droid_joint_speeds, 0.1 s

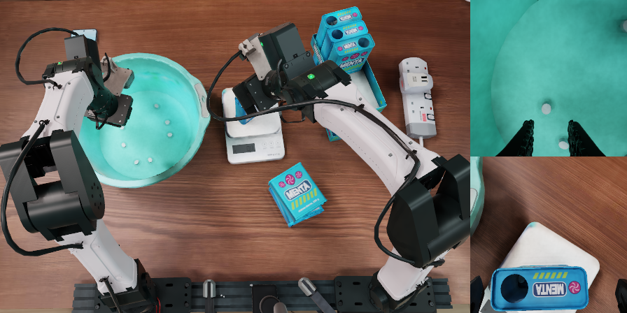R joints 31 107 87 -34 -4 -7, 419 7 161, 46 36 -81, 61 -79 0, 88. L joints 10 115 83 -51 2 26, 393 322 58, 12 -3 -99, -26 -97 -1, 22. Camera 25 43 903, 30 1 -95, -1 -100 -2

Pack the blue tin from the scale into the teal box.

[0.00, 0.01, -0.02, 0.04, -0.01, -0.01, 0.00, 0.01, 0.00, -0.01, 0.00, 0.00, 0.00, 0.75]
